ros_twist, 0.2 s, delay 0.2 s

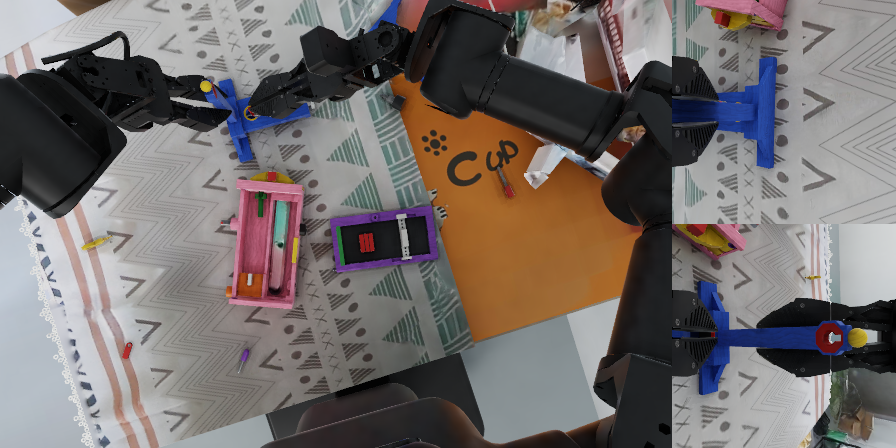R 491 -1 74, 5 84 -54, 100 -7 0, 5. L 498 60 113, -2 -50 -87, 100 -3 -1, 20. Camera 271 -55 808, -1 -1 -100, -31 -95 1

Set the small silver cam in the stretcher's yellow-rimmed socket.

right_twist: {linear: {x: 0.010, y: 0.016, z: -0.006}, angular: {x: 0.00, y: -0.01, z: 0.01}}
right_gripper: {position: 0.000}
left_twist: {linear: {x: 0.000, y: 0.000, z: 0.000}, angular: {x: 0.00, y: 0.00, z: 0.00}}
left_gripper: {position: 0.000}
